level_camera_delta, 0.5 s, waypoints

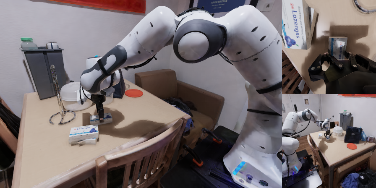R -208 458 637, 1 100 0, -39 1 92, 60. Camera 481, 2 42 91, 100 -6 0

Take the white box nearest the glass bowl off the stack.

R499499501500500501528
